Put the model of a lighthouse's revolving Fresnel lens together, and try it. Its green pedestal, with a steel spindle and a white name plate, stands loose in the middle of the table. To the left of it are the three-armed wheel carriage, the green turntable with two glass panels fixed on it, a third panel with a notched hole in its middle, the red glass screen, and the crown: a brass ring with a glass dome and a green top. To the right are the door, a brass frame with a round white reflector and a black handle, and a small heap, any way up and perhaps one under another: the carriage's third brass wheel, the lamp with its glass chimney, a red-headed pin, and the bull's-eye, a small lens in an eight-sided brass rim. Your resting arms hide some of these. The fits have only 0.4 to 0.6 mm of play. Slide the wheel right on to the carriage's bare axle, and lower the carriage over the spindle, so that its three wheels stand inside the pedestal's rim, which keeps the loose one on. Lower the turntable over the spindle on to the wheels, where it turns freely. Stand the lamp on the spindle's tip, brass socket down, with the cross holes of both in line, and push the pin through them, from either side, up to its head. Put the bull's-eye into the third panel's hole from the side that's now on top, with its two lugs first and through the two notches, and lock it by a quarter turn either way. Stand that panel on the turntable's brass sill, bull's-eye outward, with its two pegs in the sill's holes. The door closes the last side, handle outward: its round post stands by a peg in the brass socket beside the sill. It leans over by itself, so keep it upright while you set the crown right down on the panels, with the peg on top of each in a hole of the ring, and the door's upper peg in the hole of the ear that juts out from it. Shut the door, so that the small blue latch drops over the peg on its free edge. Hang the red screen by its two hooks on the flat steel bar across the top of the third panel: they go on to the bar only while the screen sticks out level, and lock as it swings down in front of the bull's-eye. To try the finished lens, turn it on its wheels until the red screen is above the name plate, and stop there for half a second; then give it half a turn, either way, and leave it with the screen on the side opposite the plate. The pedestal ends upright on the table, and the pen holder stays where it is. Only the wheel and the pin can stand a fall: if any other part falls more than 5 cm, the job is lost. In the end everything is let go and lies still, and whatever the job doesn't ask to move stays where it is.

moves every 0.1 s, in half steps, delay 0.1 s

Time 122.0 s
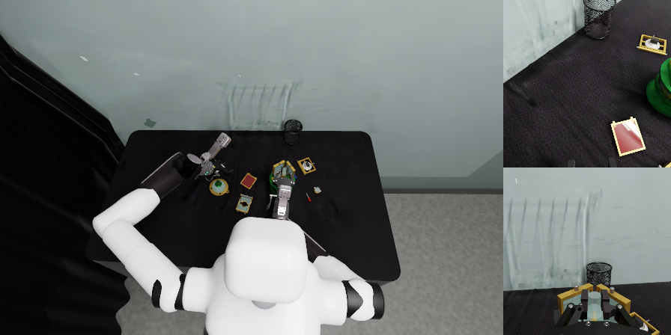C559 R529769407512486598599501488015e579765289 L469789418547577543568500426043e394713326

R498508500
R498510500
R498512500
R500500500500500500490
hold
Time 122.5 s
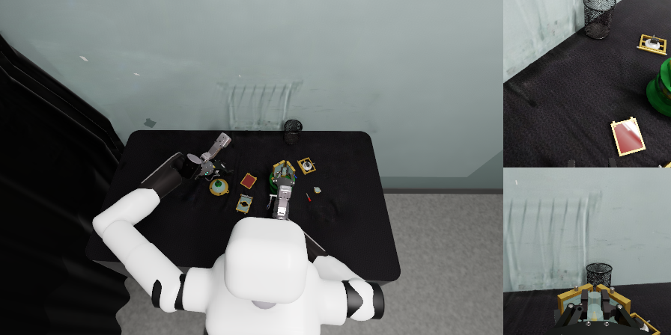C559 R529769407512486598599501488015e579765289 L469789418547577543568500426043e394713326

hold
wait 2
R500496500
R500492500
R500492500
R500496500
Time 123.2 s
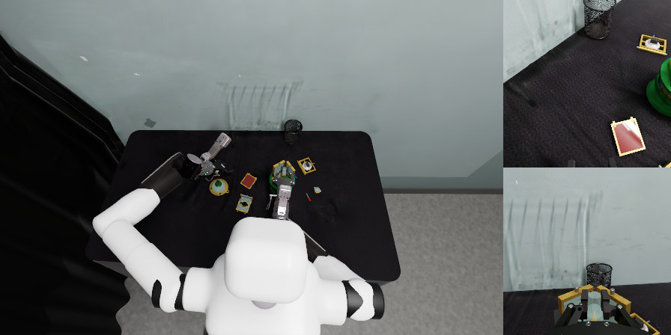C559 R529768407512486598599501488015e579765289 L469789418547577543568500426043e394713326

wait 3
R498500500
R496502500498500498490
R494502501
R494500501
R494500501498500500490
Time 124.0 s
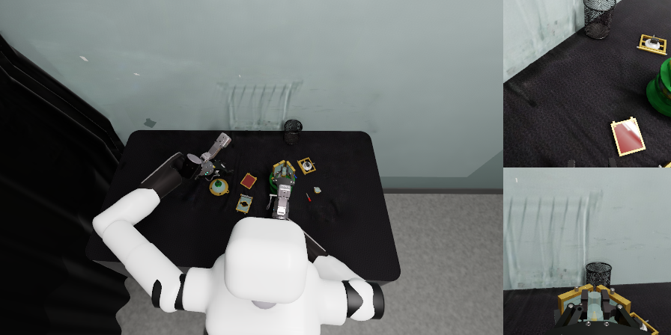C559 R529769407512487598599500488015e579765289 L469789418547577543568500426043e394713326

R494502501
R494502499
R496504498
R496504500
R496506500
